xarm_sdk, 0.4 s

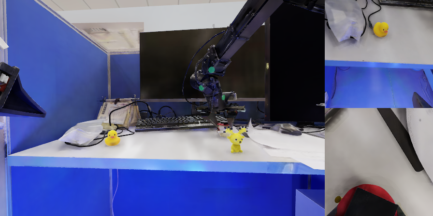R 525 -236 44, 40 -43 -81, -71 -70 2, 50. L 205 229 105, 86 -27 -43, -19 -96 22, 88. Camera -39 -3 129, 100 -1 -4, -1 -100 0
right.set_servo_cartesian([524.5, -236.4, 44.0, 178.5, -36.3, -44.5])
right.set_gripper_position(485)
left.set_servo_cartesian([204.8, 229.2, 104.8, 152.8, -60.9, 13.2])
left.set_gripper_position(850)

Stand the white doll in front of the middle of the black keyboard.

right.set_servo_cartesian([525.9, -236.5, 57.2, 178.5, -36.2, -44.5])
right.set_gripper_position(83)
